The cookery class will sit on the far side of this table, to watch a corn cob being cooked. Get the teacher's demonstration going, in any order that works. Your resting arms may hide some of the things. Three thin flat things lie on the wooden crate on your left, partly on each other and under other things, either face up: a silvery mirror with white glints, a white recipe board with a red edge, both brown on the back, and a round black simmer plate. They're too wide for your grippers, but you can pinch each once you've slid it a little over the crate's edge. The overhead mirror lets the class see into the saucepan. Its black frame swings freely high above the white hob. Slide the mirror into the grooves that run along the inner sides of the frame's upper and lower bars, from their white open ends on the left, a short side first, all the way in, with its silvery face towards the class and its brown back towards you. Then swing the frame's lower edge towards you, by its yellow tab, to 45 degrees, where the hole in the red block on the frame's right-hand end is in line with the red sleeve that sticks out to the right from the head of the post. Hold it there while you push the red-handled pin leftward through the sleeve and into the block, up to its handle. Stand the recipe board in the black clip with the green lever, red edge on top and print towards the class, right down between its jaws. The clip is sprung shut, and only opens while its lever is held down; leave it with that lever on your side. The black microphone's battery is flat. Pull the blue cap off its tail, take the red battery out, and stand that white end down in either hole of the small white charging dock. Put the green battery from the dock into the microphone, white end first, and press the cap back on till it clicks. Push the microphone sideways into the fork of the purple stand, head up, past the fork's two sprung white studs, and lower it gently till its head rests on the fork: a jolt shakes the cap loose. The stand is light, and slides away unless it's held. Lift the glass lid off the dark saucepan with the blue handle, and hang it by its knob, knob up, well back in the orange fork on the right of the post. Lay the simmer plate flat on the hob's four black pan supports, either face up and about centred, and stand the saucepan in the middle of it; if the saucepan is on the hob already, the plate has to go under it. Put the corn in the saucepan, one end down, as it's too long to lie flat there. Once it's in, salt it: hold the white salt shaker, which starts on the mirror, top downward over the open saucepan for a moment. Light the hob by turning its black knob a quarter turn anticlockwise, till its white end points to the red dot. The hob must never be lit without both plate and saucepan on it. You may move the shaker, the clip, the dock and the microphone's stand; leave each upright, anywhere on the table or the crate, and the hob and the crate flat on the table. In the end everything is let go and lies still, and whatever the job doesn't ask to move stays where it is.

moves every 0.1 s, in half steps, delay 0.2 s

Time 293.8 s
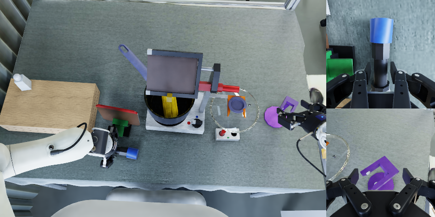C570 R605719335477566571595500531087e606651239 L456743301505599510516489598039e399662270

R496506502498498500460 L502506498498502500461
R498504500498498498460 L502502498500502500461
R498502500500500498460 L502502498500500500474
R500502500500500500460 L502502498500500500474
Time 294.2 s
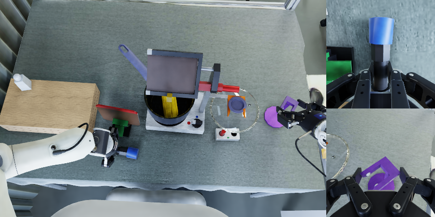C570 R604720336477567571595500532076e606652240 L456745301506599510516490598026e400663271

R500504498500500500460 L500502498500500500474
R500502498500500500460
hold
hold
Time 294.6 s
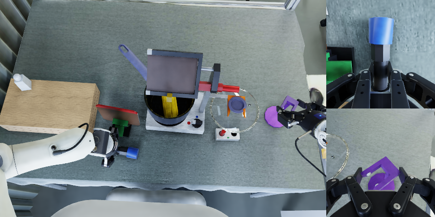C570 R605720336477566571595499532075e606652241 L456745301506599510516489598026e400663271

hold
hold
R498490494 L500482494
R497476488 L500464490
R499474484506504498490 L498464498498496496490
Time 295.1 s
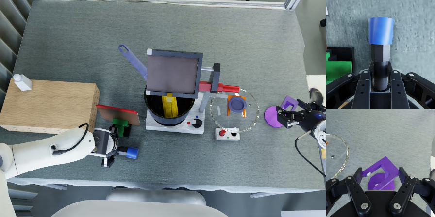C570 R604720336476567571595499532075e606651240 L456745300505599510517490598026e399663270

R495480480510506496490 L500474506496494494490
R480488459518508495490 L502484506492488492490
R472484445526510493490 L506486504488484491490
R478494447516508493490 L502490506490488492490
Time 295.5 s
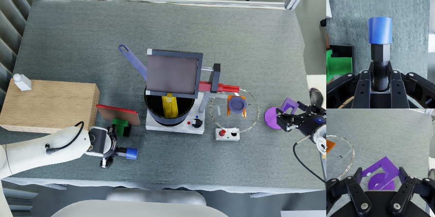C570 R602716332480563575596496529075e609648234 L457740299508600506513493599026e397661270

R476494449516508493490 L504492508490486490490
R472484447526512491490 L506492506483480489490
R474494449518508493490 L504492506488482491490e498488508
R472496449516508493490 L504492504488484491490e498488506
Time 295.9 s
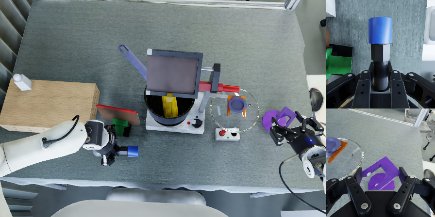C570 R596713322489550586597486521075e612645224 L458738298515599497502503600026e397660271

R468488447522512489490 L504490506485482489490
R464494448516510493490 L504492508488484491490
R458498452512510491490 L504494504488484491490
R452492454511514487490 L506494502485484489490
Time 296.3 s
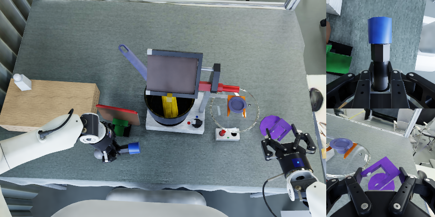C570 R590711312498538593597478511075e613645218 L459737298523597488490514598026e397659271

R444494450510514490490 L506492502485484489490
R440496457503516488490e475556481 L504492504486482491490
R436498463497518486490e452586448 L504494504485482489490
R436496467498518490490 L504494504485482489490
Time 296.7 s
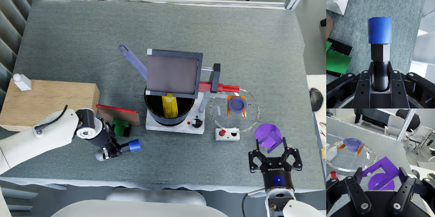C570 R581709302511531594595468499075e610652214 L460736298532593481480526594026e396660271

R440500467491524488490e421600437 L506492502483480489490
R433504469485526487490e414596464 L508492502483480489490
R441498479490520490490e419580476 L504494502486484491490
R435500487488516495490e409576478 L504494502488484491490
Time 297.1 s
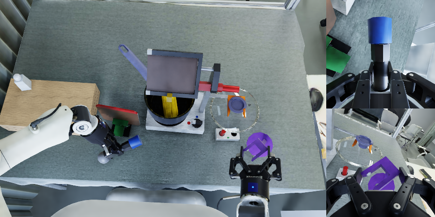C570 R569709296525533591590457491075e598668205 L462735298542587475470539587026e396660270

R430504491486514499490 L506494502485484489490
R428502495488514501490 L506494502485482489490
R426500505488508505490e398554495 L506494504485482489490
R424502511490504510490e406544500 L506494502485482489490
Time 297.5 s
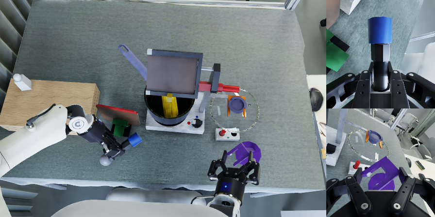C570 R556710293537541583586451486075e581683201 L463734298552581472463551578026e396662269

R430506509491504514490 L506494502485484489490
R456502508494502508490 L504496502492490494490
R457500516497498512490 L506494502492488494490
R441506521495494520490 L508492502485484489490
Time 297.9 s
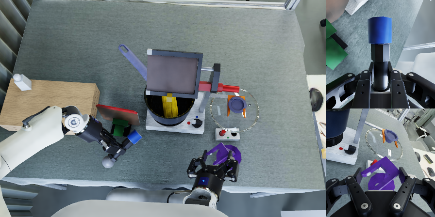C570 R542712293537550578589455487075e564691202 L464733298561574470458561567026e396663268

R437504523495494520490e451514514 L504494502485484489490
R439504525495492522490e455512514 L506494502483482489490
R435508527495492530490 L510490502481478487490
R455502524499494520490 L506496500486484491490
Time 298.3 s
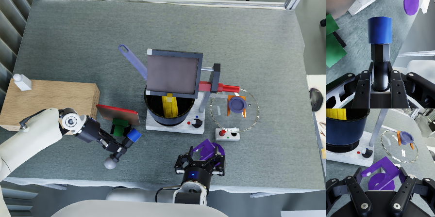C570 R530713297526558577594467493075e557693205 L466732298569566471456570556026e396664266

R455502526499494520490 L506496500486484491490
R441508527495490528490 L508492502481480487490
R457500524499494520490 L506494502488484491490
R467498522501496514490 L506494502486484491490
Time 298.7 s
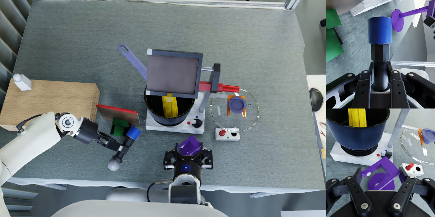C570 R519716301510565576599484500075e553695209 L467731298578557473456580540026e396666264

R461504520499496518490 L508488502479478485490
R471506517499496514490 L506492500475474485490
R487508513500498508490e509500522 L508492500473476485490
R496514508e515498517 L508492502473476487490
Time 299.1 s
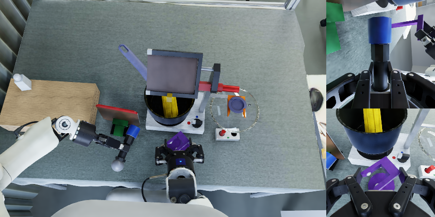C570 R510717304499567575600497504075e550695213 L469729298586546478459588523026e396669262

R500518506 L510492502471478487490
R500512504500500500514 L512490499471478487490
R500502504500500500512 L510490500471480487490
R500500502500500500510 L510490500469480487490
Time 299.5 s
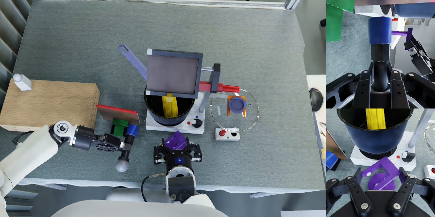C570 R509720305496566575600500505075e552695214 L471727298593534485466594497026e396672258

L510490502469480489490
L512490499469482489490
L510488500467484489490
L510490502467484489490
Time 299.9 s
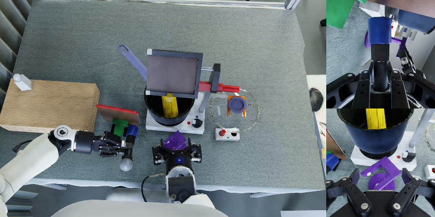C570 R509720305496566575600500505085e552695214 L473725298597523493476592471026e396674255

Re508500510 L512488501469484489490
Re508498510 L512488499467484489490
L512488501467484489490
L510490502469484489490
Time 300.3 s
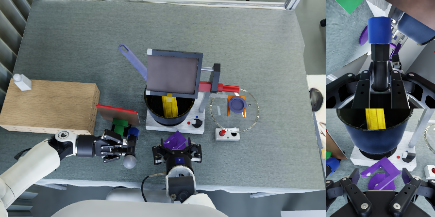C570 R509720305496566575600500505085e552695215 L475723298599515500487584447026e396676252

L510490500469484489490
L510490500467482489490
L510488502467482489490
L510488500467484489490
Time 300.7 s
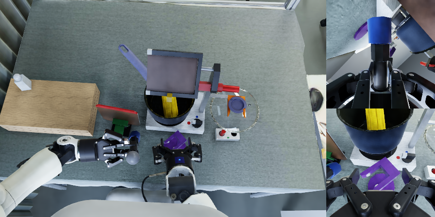C570 R509720305496566575600500505085e553695215 L477722298599509510500569427026e396678248

L508490500467484489490
L508490500467484489490
L508490500467484489490
L510488500469484489490
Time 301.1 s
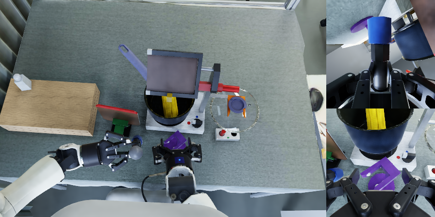C570 R509720305496566575600500505085e553695216 L479720298598506520515548414026e395679244

L510488500469484489490
L510488500467484489490
L510488500467484489490
L510488500467484487490e508514464
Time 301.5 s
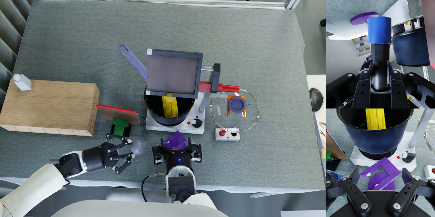C570 R509720305496566575600500505085e553695216 L481718299595505531528525407026e395681238

L510488500467484487490e508514464
L506492500482490493490
L502496500
L500496504
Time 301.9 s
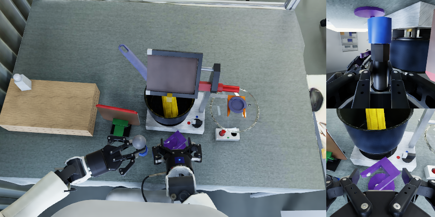C570 R509720305496566575600500505085e553695216 L483717299592507539539501408026e396683233

L500496504
L500496504
L500496504
L500496502
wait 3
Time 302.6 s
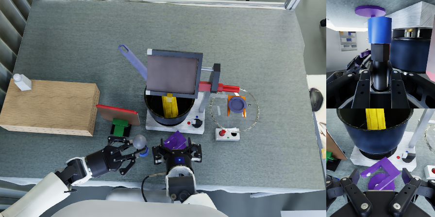C570 R509720305496566575600500505085e553695215 L483716299591507540540500408026e396683232

hold
R503482480
R506464458
R512462457
R517468467498502502500
R515478483498504506460 L528510495
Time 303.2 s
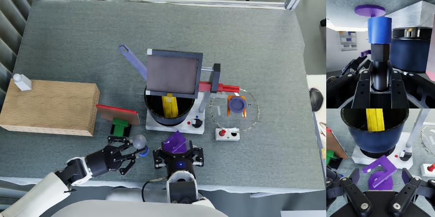C570 R510715301496566575600500505085e554695213 L483716299591507540540500408026e396684232

R510486494498504510460 L555520487
R510492498498502508460 L559518483
R510492502497504514460 L557518485500498498490
R510490504495508520460e491500486 L563522485
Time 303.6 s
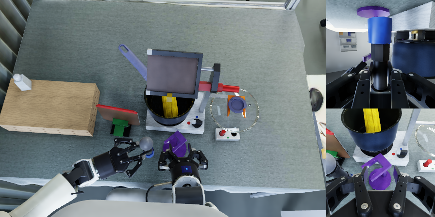C570 R512711297495567574600504503049e556694210 L490719298591507540540500408026e400686232

R510490506497508518470e487502485 L561520481
R508490506495508524489 L532510489
R512488507493510530500 L510504496
R517486511491512532500
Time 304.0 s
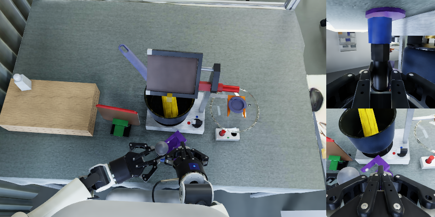C570 R514710298488569572598518499000e556694209 L500722295591506541541500409026e408690232

R515488511491512532500
R515490511494512534500e481502487
R514494509494512534500e479502485
R516498509491512532500
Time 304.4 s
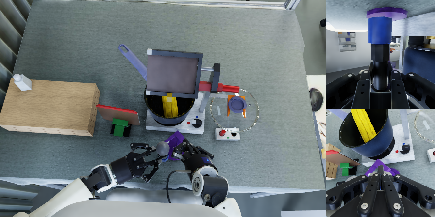C570 R516708300476569568591541490000e555694208 L501722295591506541541500409026e409690232

R517502511491512532500
R517506511491512532500
R514510509491512532500
R514512509491512532500
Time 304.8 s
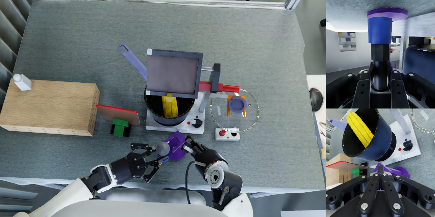C570 R518707302464566566577561481000e552694207 L501723295591506541541500409026e409690232

R516516509491512532500e498500494
R517518511491512532500e504498496
R520522509491512530500
R516518509491512530500
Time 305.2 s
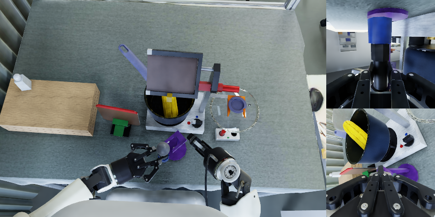C570 R520710304453559566558577472000e549695206 L501723295591506541541500409026e409690232

R512518509491512528500
R503518514495508522500e506500506
R493518516497506516500e514500509
R489518517
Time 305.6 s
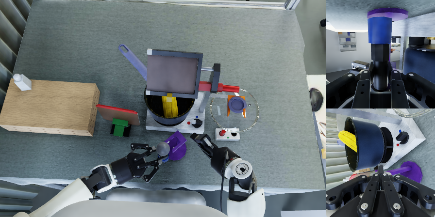C570 R522713306446553566538585463000e547695206 L501723295591506541541500409026e409690232

R485514517
R485508515
R489506513e514500509
R490506510e520498509
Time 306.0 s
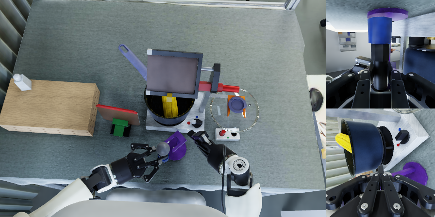C570 R520717309445551566533586461000e548695208 L501723295591506541541500409026e409690232

R494510508
R490508508
R490506510
R494502506e514498505
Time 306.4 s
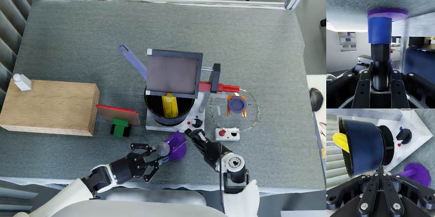C570 R518718311445551566533586461000e550695210 L501723295591506541541500409026e409690232

Re516498503
hold
hold
hold
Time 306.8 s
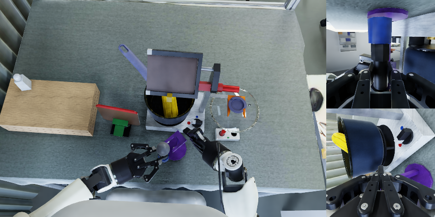C570 R517719312445551566533586461000e551695210 L501723295591506541541500409026e409690232

R496498498 L506498508
R492498496 L515498513
R488500495 L519498517
R488502491500500502500 L519498515
R494502492e514498495 L517498515
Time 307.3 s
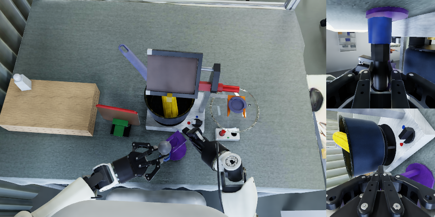C570 R516719312445551566533586462000e551695210 L503723296591506541541500409026e410691233

R498502496e520498499 L517498515
R502502498 L517498515
L517498515
L517496515
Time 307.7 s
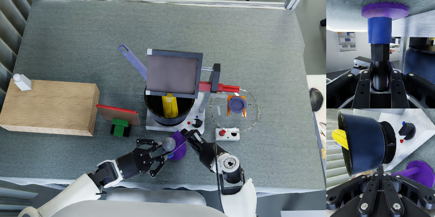C570 R515719311445550566533586462000e553695209 L506723299591506541542500409026e413691235

L517496515
L517498515
Re516498501 L515498513
Re518498503 L510498510
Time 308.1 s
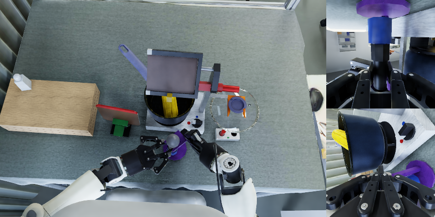C570 R515719311445550566533586462000e553695210 L509723301591506541542500409026e416692237

L504500506
L502502504
L502502502
L502502502
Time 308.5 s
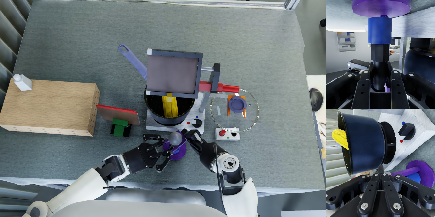C570 R515719311445550566533586462000e555694210 L510723303591506541542500409026e418692239

L500502502
L500500502
L500500500
L500502500
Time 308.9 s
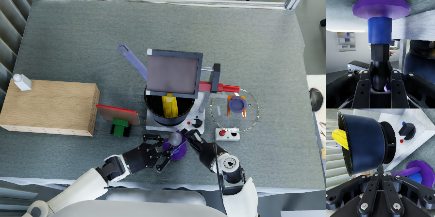C570 R515719311445550566533586462000e555694210 L510724303591506541542500409026e419692239

L500504502
Re512498501 L502502502
Re512498501 L500504500
L500506500
